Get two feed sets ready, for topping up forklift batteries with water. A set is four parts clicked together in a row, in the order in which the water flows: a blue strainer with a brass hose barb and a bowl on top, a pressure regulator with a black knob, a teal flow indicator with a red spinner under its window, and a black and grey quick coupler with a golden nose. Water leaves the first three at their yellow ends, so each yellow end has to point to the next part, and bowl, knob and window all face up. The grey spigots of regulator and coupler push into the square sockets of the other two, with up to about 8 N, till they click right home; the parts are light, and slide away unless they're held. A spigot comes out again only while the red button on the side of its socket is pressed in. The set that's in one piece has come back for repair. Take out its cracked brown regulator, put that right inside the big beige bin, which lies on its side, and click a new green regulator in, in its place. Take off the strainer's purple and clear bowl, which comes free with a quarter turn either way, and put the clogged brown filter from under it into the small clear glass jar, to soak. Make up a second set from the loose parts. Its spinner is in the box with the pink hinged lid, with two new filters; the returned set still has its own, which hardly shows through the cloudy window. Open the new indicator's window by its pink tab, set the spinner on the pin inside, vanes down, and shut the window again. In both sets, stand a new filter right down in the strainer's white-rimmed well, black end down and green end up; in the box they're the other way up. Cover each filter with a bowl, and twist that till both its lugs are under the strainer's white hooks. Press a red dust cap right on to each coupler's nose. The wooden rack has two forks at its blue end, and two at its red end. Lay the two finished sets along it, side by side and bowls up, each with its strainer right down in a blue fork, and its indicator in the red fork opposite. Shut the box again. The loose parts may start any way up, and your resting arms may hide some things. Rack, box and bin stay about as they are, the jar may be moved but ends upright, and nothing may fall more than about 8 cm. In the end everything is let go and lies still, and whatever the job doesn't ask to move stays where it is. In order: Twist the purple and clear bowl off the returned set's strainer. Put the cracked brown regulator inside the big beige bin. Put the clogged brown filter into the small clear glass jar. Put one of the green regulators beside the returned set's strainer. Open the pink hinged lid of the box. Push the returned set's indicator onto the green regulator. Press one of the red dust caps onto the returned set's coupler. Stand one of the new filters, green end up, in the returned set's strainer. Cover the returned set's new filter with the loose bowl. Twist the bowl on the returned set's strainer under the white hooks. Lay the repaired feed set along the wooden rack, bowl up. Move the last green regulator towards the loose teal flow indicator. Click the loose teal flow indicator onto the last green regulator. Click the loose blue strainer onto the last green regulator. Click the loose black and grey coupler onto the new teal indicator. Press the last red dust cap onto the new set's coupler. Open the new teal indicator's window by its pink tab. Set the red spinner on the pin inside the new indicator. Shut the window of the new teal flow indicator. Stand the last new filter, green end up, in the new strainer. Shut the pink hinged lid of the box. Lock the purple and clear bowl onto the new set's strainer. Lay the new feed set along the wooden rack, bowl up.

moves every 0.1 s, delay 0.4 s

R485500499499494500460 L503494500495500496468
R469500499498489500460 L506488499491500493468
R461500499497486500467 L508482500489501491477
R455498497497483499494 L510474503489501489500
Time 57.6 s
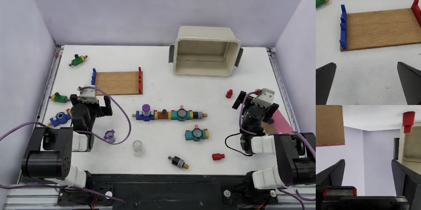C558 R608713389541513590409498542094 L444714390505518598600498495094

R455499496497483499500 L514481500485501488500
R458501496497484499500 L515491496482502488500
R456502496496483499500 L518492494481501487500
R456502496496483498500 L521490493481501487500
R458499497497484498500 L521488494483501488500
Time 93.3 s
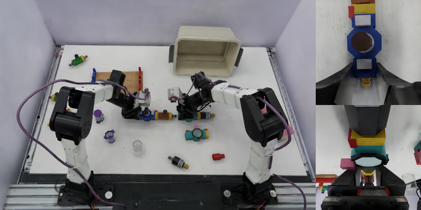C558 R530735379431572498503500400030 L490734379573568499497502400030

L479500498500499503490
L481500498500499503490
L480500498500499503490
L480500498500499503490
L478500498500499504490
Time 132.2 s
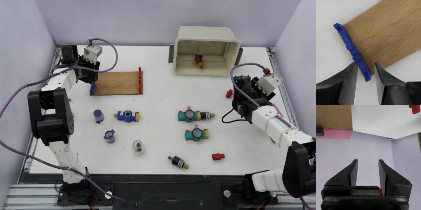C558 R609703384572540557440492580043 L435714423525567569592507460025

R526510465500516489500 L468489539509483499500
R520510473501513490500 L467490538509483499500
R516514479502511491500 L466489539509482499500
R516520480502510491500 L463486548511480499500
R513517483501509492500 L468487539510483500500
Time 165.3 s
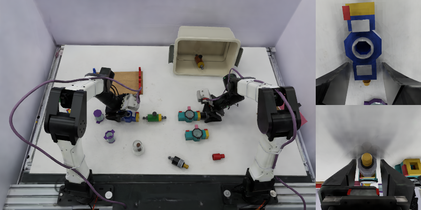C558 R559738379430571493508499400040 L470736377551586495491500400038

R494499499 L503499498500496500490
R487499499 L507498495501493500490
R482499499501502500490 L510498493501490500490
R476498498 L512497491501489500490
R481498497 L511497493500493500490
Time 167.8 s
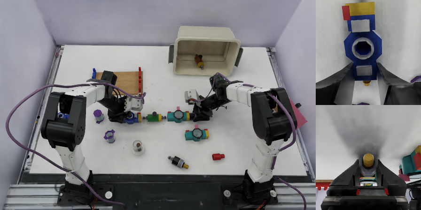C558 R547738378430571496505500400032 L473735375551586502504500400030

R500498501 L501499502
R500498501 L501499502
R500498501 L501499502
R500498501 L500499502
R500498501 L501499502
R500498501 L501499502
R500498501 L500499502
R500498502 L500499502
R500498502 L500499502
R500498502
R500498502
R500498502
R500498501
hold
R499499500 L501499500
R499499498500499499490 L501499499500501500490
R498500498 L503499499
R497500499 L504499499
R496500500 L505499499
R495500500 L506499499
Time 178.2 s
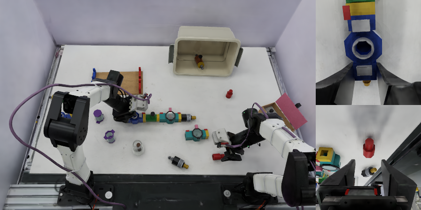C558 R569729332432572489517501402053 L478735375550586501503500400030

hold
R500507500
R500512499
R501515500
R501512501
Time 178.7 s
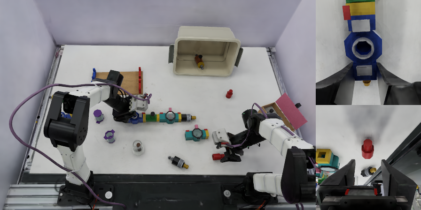C558 R568730331431571488517499401053 L478735375550586501503500400030

R501509504
R501508504
R501509503
R501510502
R501510502
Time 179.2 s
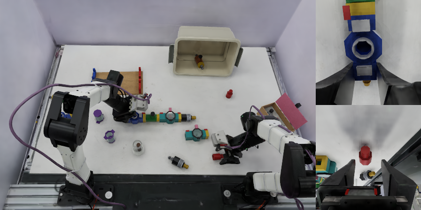C558 R568734330430570486517497401053 L478735375550586501503500400030

R501507503
R501504503
R501501503
R501501502
hold
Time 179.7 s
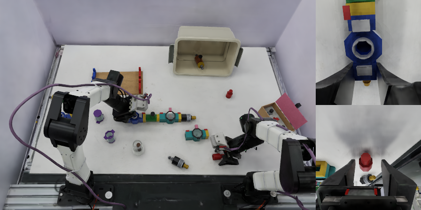C558 R568737330430570487517498401053 L478735375550586501503500400030

hold
hold
R501500500500501500460
R501500500500501500460
R501500499500501500460
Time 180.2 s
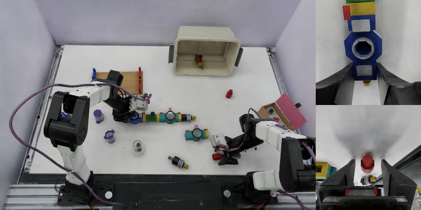C558 R568738331430571488517499401053 L478735375550586501503500400030

R500500500500500500477
R500500500500500500477
R500500500500500500477
R500486500
R500472500
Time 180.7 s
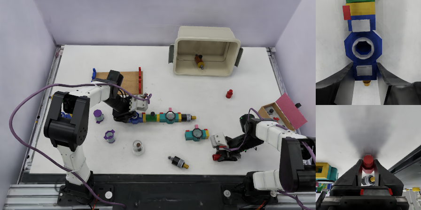C558 R569738331430571488516499401024 L478735375550586501503500400030

R498453507500501500490
R497438515500502500490
R493436524498503500490
R490441528494504500490
R488458530493504500490
R487473531492504500490
R488483531493504500490
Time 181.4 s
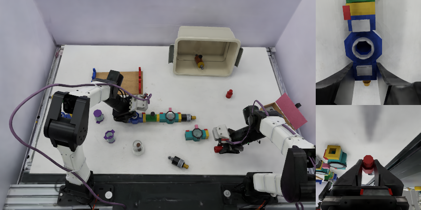C558 R568725338430571493515505401025 L478735375550586501503500400030

R491488521494503500490
R490493526496503501490
R489498530498503501490
R487501540499503501490
R488500533
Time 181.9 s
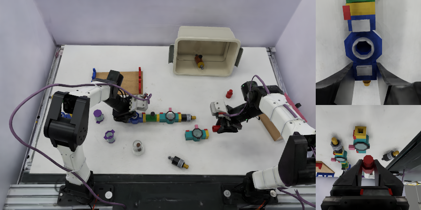C558 R564712354430571494510502401025 L478735375550586501503500400030

R489506534
R489513535503502501490
R487519540502502501490
R487527538503502501490
R489526532504502501490
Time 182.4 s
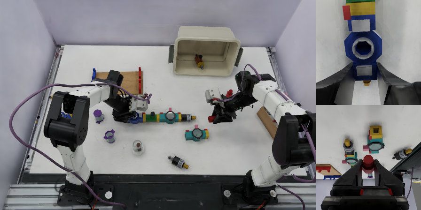C558 R562714363430571494507498400025 L478735375550586501503500400030

R491522526505502501490
R492519520505502501490
R492518515503501500490
R493516510
R494514508
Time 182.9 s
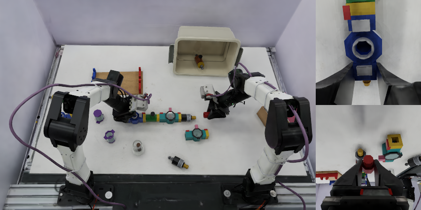C558 R559724374430571495504497400025 L478735375550586501503500400030

R495512505
R496511504
R496511504
R496511504
R496511503
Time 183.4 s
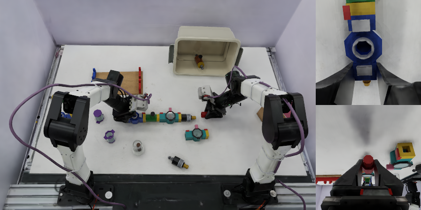C558 R559730376429571497503499400025 L478735375550586501503500400030

R496508503
R496505503
R496502503
R496502502
R496502502
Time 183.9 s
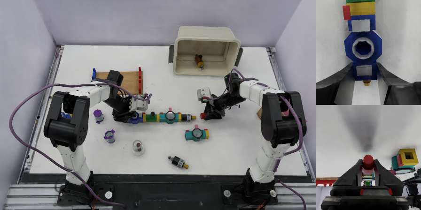C558 R558733376429571497503499400025 L478735375550586501503500400030

R496502502
R497502501
R498501501
hold
hold
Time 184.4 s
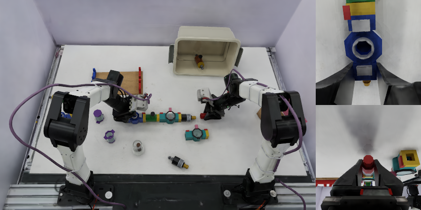C558 R558734377429571498503500400025 L478735375550586501503500400030

hold
hold
R498503500
R496505500
R495506500
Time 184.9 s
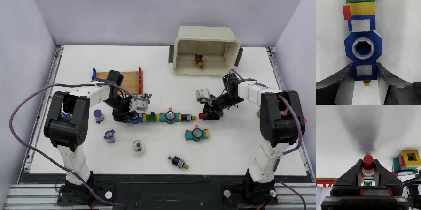C558 R557734377429571497503500400025 L478735375550586501503500400030

R495508499
R496510498
R496510498500502499490
R497508499
R499505500
R501501502
R502501502
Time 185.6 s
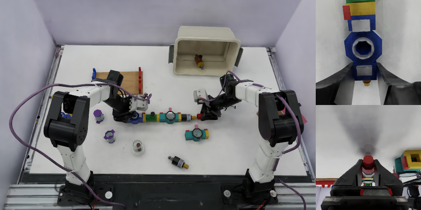C558 R555736377429570497504500400025 L478735375550586501503500400030

R502501500
R502501500
R502501500
hold
hold
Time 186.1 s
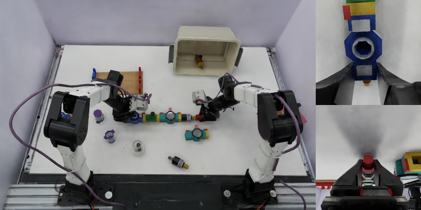C558 R554737377429571498503500400025 L478735375550586501503500400030

hold
L500501500
L500502500
R499499500
R497499500
R495499500
R493499500
R490499500
R487499500
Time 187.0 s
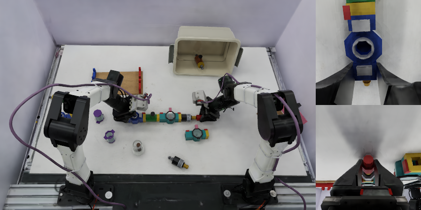C558 R554738377430571498502500400025 L478735375551586501503500400030

R485499500
R483499500
R478499500 L505500499
R474499499502497501490 L512500499
R470499499502496502490 L518500498
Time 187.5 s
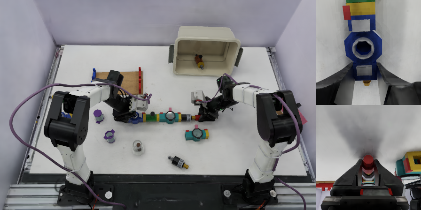C558 R553738377430571499501499400025 L478735375551586501503500400030

R466499498502496503490 L523500499
R467500499502495504490 L523500499
R470500499502494504490 L522500499
R478500498500496505490 L518499499500501497490
R478500498500495505490 L518499499500501497490
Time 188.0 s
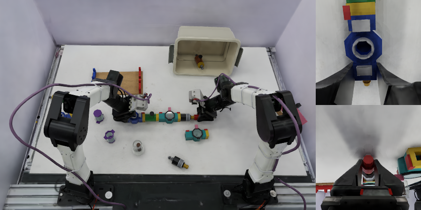C558 R551737377432573501497498400025 L477736375549587502504500400030

R478500498501495505490 L518499500500501497490
R482500498501495505490 L514499500500501497490
R485500498501495505490 L511499500501502497490
R488500498501495505490 L508499499501502497490
R491500498501495505490 L505499499501502497490
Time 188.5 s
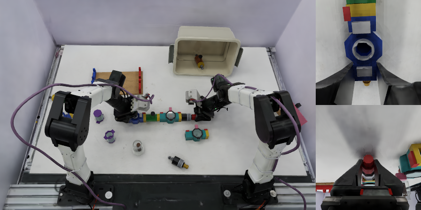C558 R549737377433574501498499400025 L478736375548588502505500400030

R491500498501495505490 L504499499500502497490
R494500497500495505490 L502499499500502497490
R496500497500495505490 L500499499500502497490
R497500497500496505490 L500499499500501497490
R497500497499496505490 L501499498500502497490
R496501496499496504490 L501499498500501497490
R496501496499497504490 L501499498500501497490
R496500496499497504490 L501500497
R496500496498497504490 L501500497
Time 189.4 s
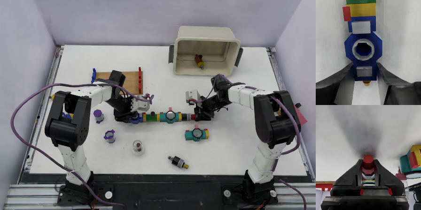C558 R549737377432573501500501400025 L478736375548588502504500400030

R496500496498498503490 L501500497
R496500496498498502490 L501499497
R497500497 L501499497
R498500498 L501499497
R498500499 L501499497
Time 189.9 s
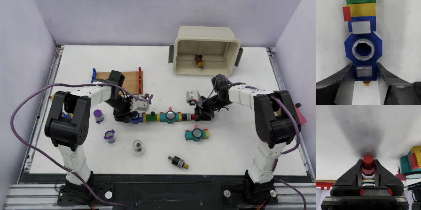C558 R549738377431572500501501400025 L478736375549587502503500400030

R497500499 L501500497
R498500499 L501500498
R498500499 L500500498
R498500499 L500500498
R498500499
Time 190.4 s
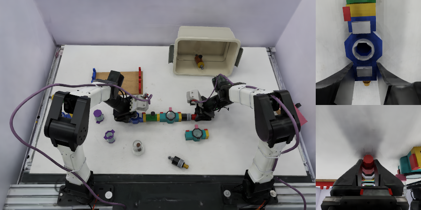C558 R549738377430571499502501400025 L478736375551586502503501400030

R498500499
R498500499
R498500499
R498500499
R498500499
R498500499
R498500499
R498500499
R498500499500500501522 L500500498499500500521
R498500499500500501522 L500500498499500500521
R498500499500500501520 L500500499499500500520
L496500502
R504499501 L494501503501499504500
R504499502 L494501504502499504500
R504499502 L495501504502499504500
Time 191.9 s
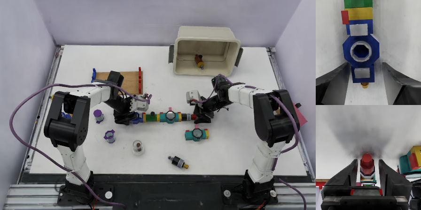C558 R548738376429570497503499400044 L479735374553585501502499400049

R505480503501502498500 L495489504502499504500
R506462504501504498500 L495478504502500503500
R511450505500511495500 L497466504
R516443508499518493500 L499458507
R525448507497524490500 L499468505
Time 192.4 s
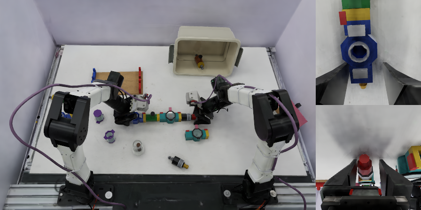C558 R547738376429570496503498400045 L479735374553585500503498400050

R532457505494528489500 L498482502
R539466504493530489500 L497494499
R543469504493531489500 L498498501
R545471505494531490500 L499497504
R546471506495531490500 L499497505
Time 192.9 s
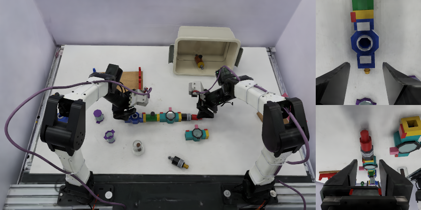C558 R550722376431573505490497400045 L479725375552585502503500400050

R547474506496531491500 L500497505
R548476506496531491500 L500498505
R549479506497531492500 L500500503
R549480506497531492500
R550481506498531492500
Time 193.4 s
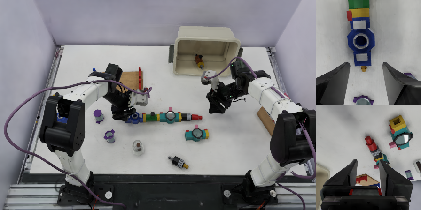C558 R563713377443580519457491410045 L478724374551586500503499400050

R550482506499531492500
R550483506500531492500
R551484506500531492500
R551486506501532493500
R552486507501532493500
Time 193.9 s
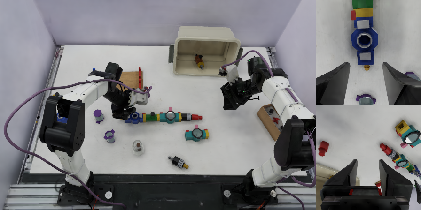C558 R579708378457585530428489431045 L478724375551586502502500400050

R551488507502532493500
R551489508503531493500
R551490509504531492500
R553491511505532492500
R553494512506532492500
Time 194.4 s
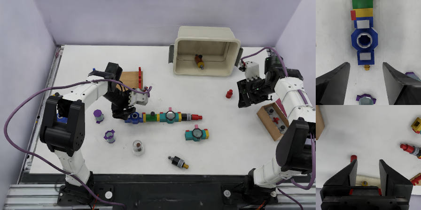C558 R594707379474589538408490461045 L478724375551586502502500400050

R553497512506532492500
R553502512506532492500
R551508511506532492500
R547515510505531493500
R541518509505529493500
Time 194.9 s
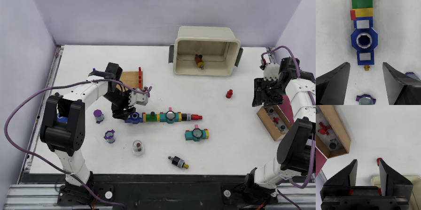C558 R610707379492590542400493495045 L478724375551586501502500400050

R536516510505525493500
R529513510505518493500
R525510511505513493500
R521509510504509493500
R519509509503507494500
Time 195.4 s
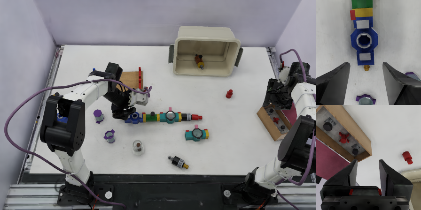C558 R622712380508590544404496527045 L478724375551586501502500400050

R518508508503506494500
R518507508503506494500
R517508507503506494500
R517506507503506494500
R517504507503505494500
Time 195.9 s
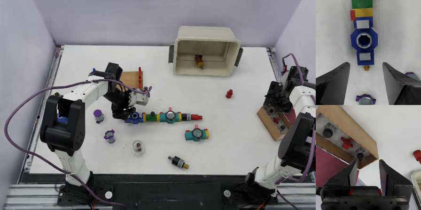C558 R624717381513589544407496536045 L478724375551586501502500400050

R517501506502505494500
R516499506502505494500
R516499506502505494500
R516499506502505494500
R515499506502505494500
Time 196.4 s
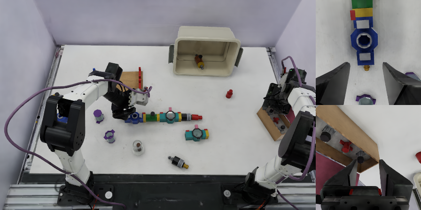C558 R625720382514589544407496537045 L478724375551586501502500400050

R513499505502504495500
R510498503501503497500
R506498502
R502499501
R500498502
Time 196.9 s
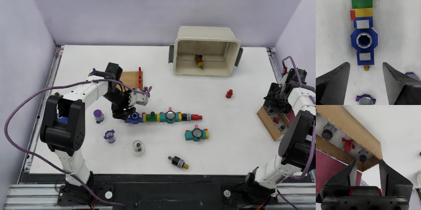C558 R627721383517588545408499539045 L478724375551586501502500400050

R499497502
R499497502
R499497502
R499497502
R499498501
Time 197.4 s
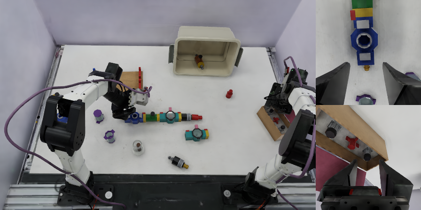C558 R629721383521587544409500541045 L478724375551586501502500400050

hold
R498501499
R498501499
R498501499
R499501499
R499501499
